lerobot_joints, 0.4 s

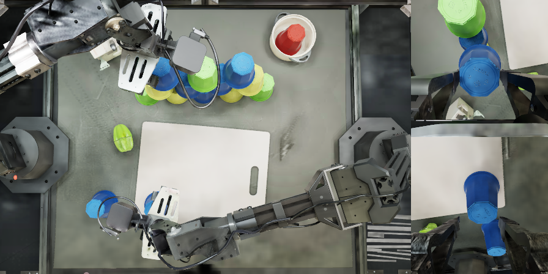R joints 17 40 -34 -15 66 38, -136 122 105, 11 37 -92, -96 27 0, 54. L joints 26 6 -11 -6 88 45, 177 92 248, -5 -19 -98, -96 27 0, 50. Camera 2 1 850, 5 -1 -100, 0 -100 1
{"right_j1.pos": 16.8, "right_j2.pos": 40.5, "right_j3.pos": -33.8, "right_j4.pos": -14.9, "right_j5.pos": 65.8, "right_j6.pos": 38.1, "right_grip.pos": 99, "left_j1.pos": 26.5, "left_j2.pos": 5.7, "left_j3.pos": -11.1, "left_j4.pos": -5.9, "left_j5.pos": 87.9, "left_j6.pos": 44.9, "left_grip.pos": 92}

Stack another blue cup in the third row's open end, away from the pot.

{"right_j1.pos": 17.6, "right_j2.pos": 40.1, "right_j3.pos": -33.6, "right_j4.pos": -15.6, "right_j5.pos": 65.0, "right_j6.pos": 38.7, "right_grip.pos": 100, "left_j1.pos": 26.0, "left_j2.pos": 6.4, "left_j3.pos": -12.6, "left_j4.pos": -6.0, "left_j5.pos": 88.0, "left_j6.pos": 44.2, "left_grip.pos": 66}
